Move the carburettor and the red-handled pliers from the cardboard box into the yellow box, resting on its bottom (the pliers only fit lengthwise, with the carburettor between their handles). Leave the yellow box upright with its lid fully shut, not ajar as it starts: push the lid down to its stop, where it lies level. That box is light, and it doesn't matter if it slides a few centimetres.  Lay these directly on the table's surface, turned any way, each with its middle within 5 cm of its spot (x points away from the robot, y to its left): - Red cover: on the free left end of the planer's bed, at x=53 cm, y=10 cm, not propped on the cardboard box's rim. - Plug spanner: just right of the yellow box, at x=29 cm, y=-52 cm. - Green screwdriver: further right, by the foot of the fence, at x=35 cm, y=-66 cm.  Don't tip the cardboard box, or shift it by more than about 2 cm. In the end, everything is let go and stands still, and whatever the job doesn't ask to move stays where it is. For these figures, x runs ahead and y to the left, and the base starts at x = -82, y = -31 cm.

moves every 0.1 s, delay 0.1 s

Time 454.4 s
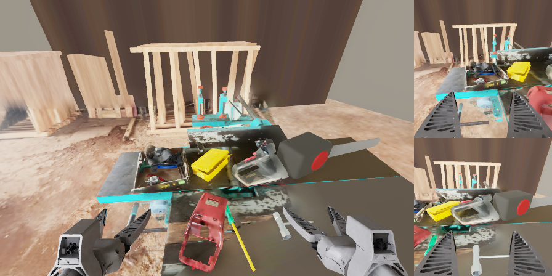C532 R572613327500537593600500500119e551561166 L439612327498536593600504500119e440560164 E500533

B516517492
B516517492
B516516491
B516516491
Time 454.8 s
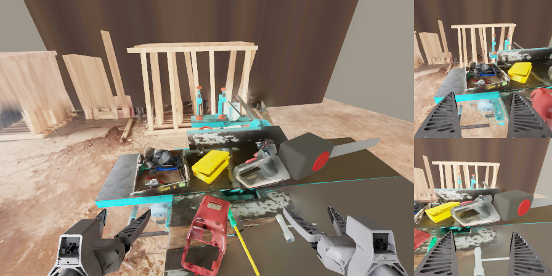C532 R571609330499537593600500501119e553558169 L438609328497536593600504502119e441556165 E500533

B515516491
B515516492
B515516492
B515516492
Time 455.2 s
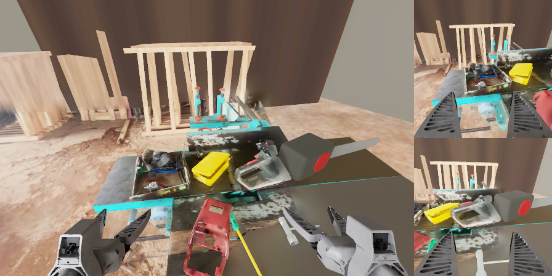C532 R571609327500537593600500500119e550557166 L438608327498536593600504501119e439556164 E500533

B515516492
B515516492
B515517492
B515517492
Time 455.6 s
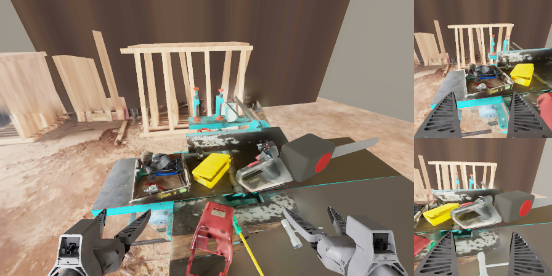C532 R572612329501537593600500499119e550561168 L439612330498536593600504500119e439559167 E500533

B515517492
B516516492
B516516492
B516516492
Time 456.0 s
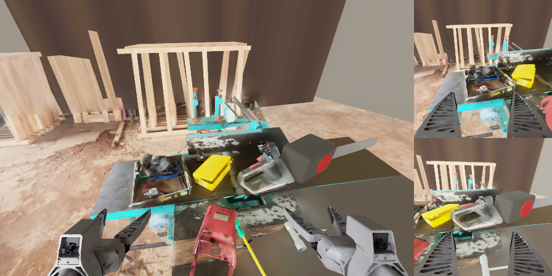C532 R571612329500537593600500500119e550561168 L438612329498536593600504501119e439559166 E500533

B515516492
B515516492
B515516492
B515516492
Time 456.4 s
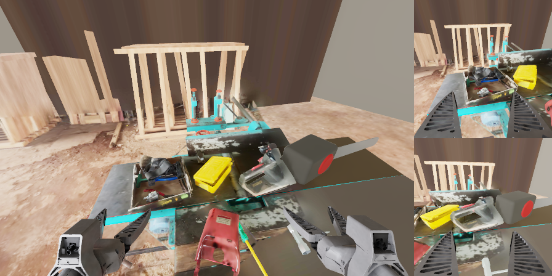C532 R570613328498537593600500502119e553562168 L437613326496536593600504503119e442560163 E500533

B515516492
B515516492
B515517492
B515517491
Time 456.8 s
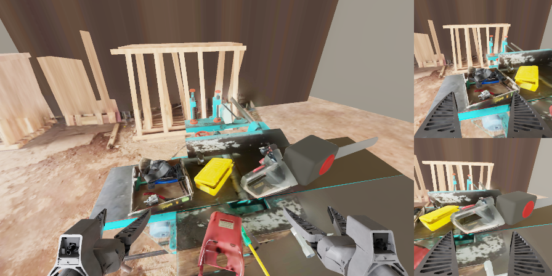C533 R569613332500537593600500500119e548561172 L436612332498536593600504501119e437560169 E500533

B515517492
B516516491
B516516492
B516516492
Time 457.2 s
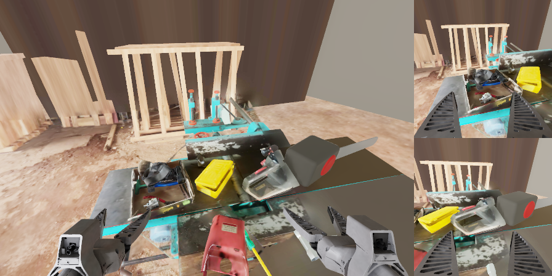C532 R571612327500537593600500500119e550560167 L438611327498536593600504500119e439559165 E500533

B515516492
B515516492
B515516492
B515516492
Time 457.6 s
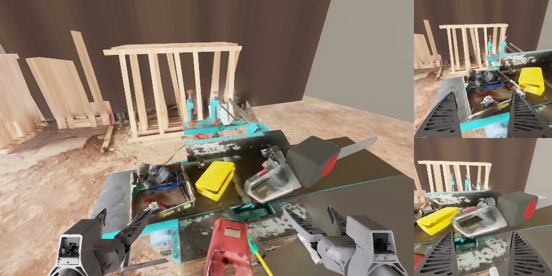C532 R570615326501537593600500499119e548564166 L437615327498536593600504500119e437562164 E500533

B515516492
B515517492
B515517492
B515517492
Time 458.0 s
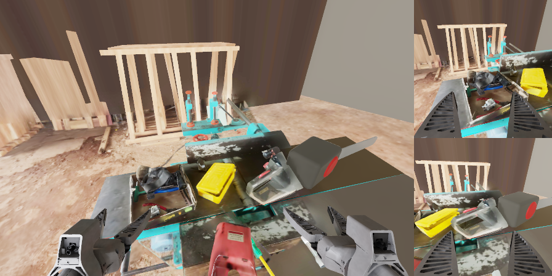C531 R574607328499537593600500501119e554555167 L441606327497536593600504501119e443554164 E500533

B515516492
B512513494
B508509496
B504506498
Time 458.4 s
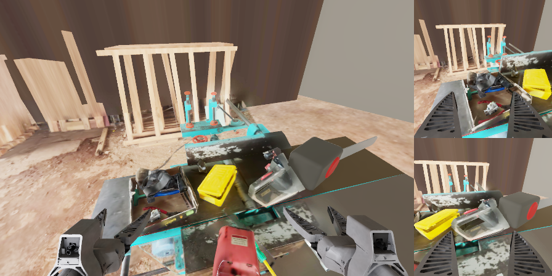C532 R573614328499537593600500501119e555562167 L440613326497536593600504502119e444561163 E500533

hold
hold
hold
hold
E500610
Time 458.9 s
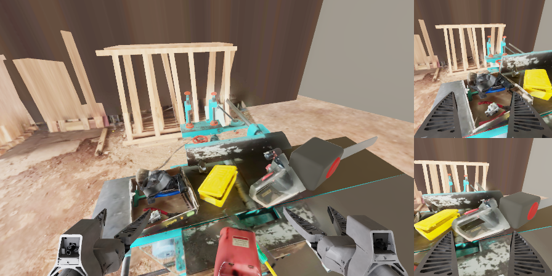C532 R574614328499537593600500501119e555562167 L441613326497536593600504502119e444561163 E500536

E500610
E500571
E500518
hold
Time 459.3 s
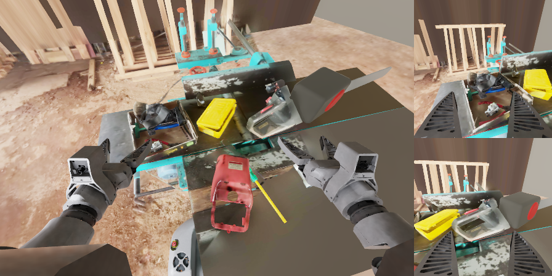C553 R569606325498537593600500502119e551554164 L436605322496536593600504502119e440553160 E500554

hold
R495500503501497496460 L502498507499505501500
R491500507502494492460 L503495515498510502500
R485500511504490488460 L506491523498515502500
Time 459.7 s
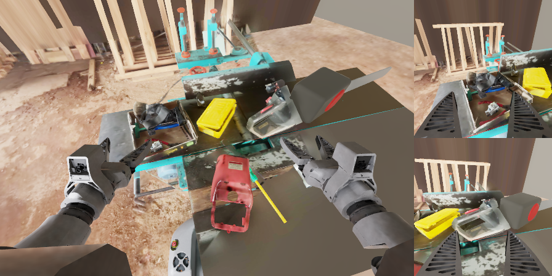C553 R568606325498536593600496504087e553555164 L436606324500538593600506498119e437556161 E500554

R482500513505488486464 L508489528497518502500
R480500514505488486472 L509487531497519502500
R480500514505488486494 L510485532498519503500
R479500514505487485500 L508488531498519503500
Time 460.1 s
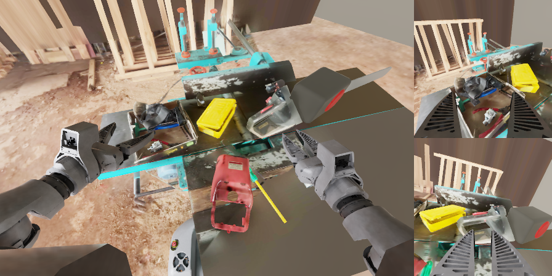C553 R562607330490532594596477518035e561560166 L438602334521543588596507474119e422568174 E500554

R479500514505487485500 L507488531497519503500
R480500514505487485500 L505488531497519503500
R481500514505487485500 L504487531498518504500e447487562
R481501514505488485500 L503488531498518504500
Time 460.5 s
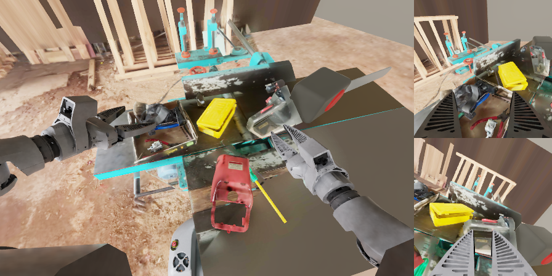C553 R555608335480529594584456531036e571567170 L441599345541548577586508449119e401573197 E500554

R481501514505488485500 L504488530497519504500
R479502514505487485500 L506484530495518505500
R480503514505487485500 L506481530494516507500
R480504514505487485500 L506478524491509510460
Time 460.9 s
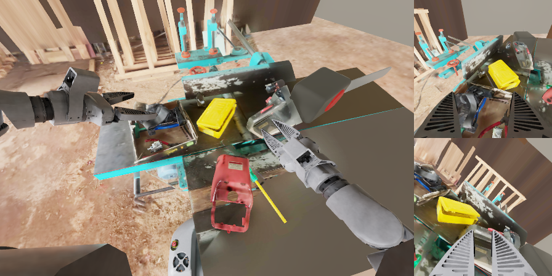C553 R548609340471528592567438540036e581573177 L444596355557556561570507429119e385561221 E500554

R480504513505487485500 L506476518489502513460
R480505513505487485500 L506475512488497515460
R480506513505488485500 L503473510489495515475
R480507513505488485500 L502468510491493515484
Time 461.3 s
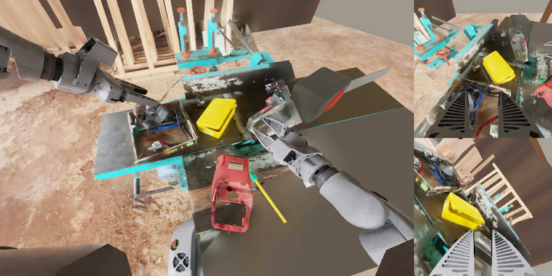C553 R541611345462529588545423545036e591578186 L449593359550574545566502425059e378542246 E500554

R480508513505487485500 L504465510491492515500e506393548
R480509513504487485500 L497462511490490517500e515375551
R480509513504487485500 L494457509487487519500e530363556
R481509514505488485500 L492452507484484522500e549345558
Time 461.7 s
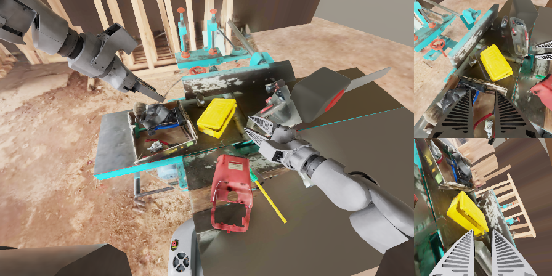C553 R533615350454532583521413545036e599581197 L456591360542583537566500425049e380525263 E500554

R482511514505488484500 L487447505481482526500e571334560
R482511514505487484500 L481443504479480532500e597322557
R482510515505487485500 L469438506479478537500e627312548
R490506510504492491500 L451440511485478538500e618328527
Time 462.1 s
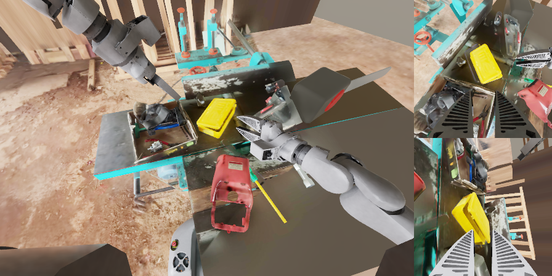C553 R526620354448537577495409541036e605584209 L471590358541588522565489424049e388508279 E500554

R497500505502497496500 L432440521492477537500e604347505
L423440531500477532500e586373487
R498500499 L430443535506480525500e565403476
R498500499 L451450532508486515500e544435474
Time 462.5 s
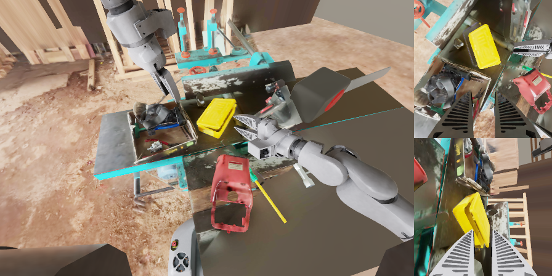C553 R524621356446539575487408538036e607585215 L464586355517598509574494433049e407480289 E500554

R492505504502495494500 L484465522508495505500e522467482
R486510509504491489500 L501488507503499500500
R491506509503493491500 L502496503
R493504509503494492500 L503499501
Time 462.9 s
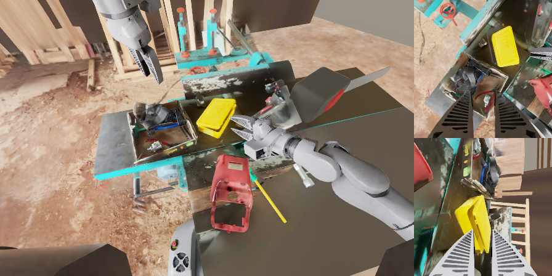C553 R521624358444541572477409534036e608585220 L455575361506598517579505439049e418465283 E500554

R491506507502493491500 L502500501e513488494
R492506508502494492500 Le516486493
R495503508503496494500 L502494505
R496503506502496495500
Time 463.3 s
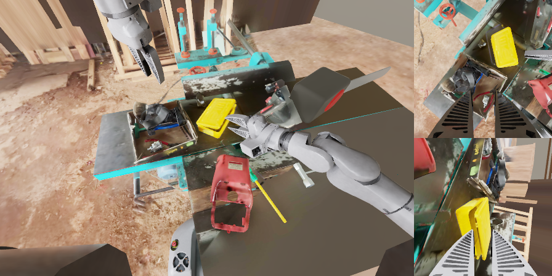C553 R517626360443544569465411529036e609586227 L456575361507598517579505439049e421462282 E500554

R496504504501496495500 L498502499
R496503504501497496500 L498502498e516488494
R496503504501497496500 Le518486492
R497503503501497497500 L502495504
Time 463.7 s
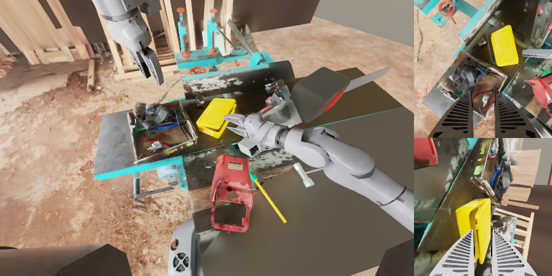C553 R515627362443546568459412525036e609587231 L456576361507599516580504440049e423461281 E500554

R498503503501498497500
R497504502501498497500
R498502501 Le512493495
Le511493495
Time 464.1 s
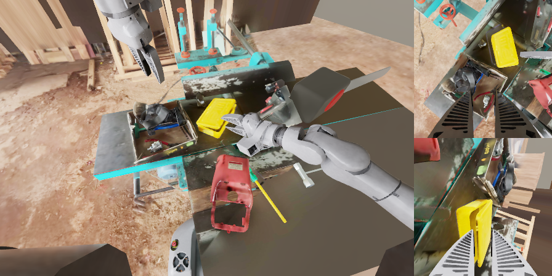C553 R514628363443547567455414523036e609587233 L456576361507598516580504440049e425459280 E500554

L501497501
hold
hold
hold
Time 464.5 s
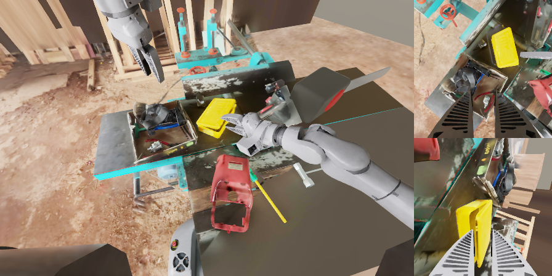C553 R514628363442548566455414523036e609587233 L456575361507598517579505439049e427458280 E500554

hold
hold
hold
hold
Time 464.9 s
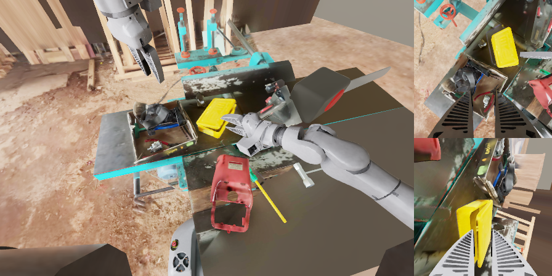C553 R514628363442548566455414523036e609587234 L456575361507598517579505439049e428457280 E500554

R496503503
R492506504
R493503504
R495501505
R495502505
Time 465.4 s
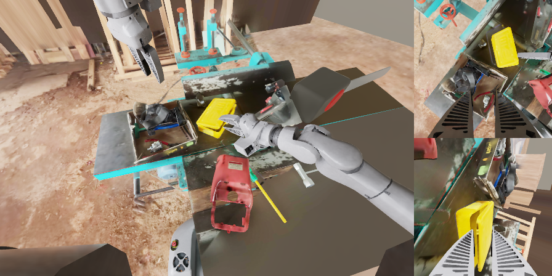C553 R512630364443548566454414523036e607589235 L456575361507598517579505439049e428457280 E500554

R495502505
R496501505
R496501505
R495501505
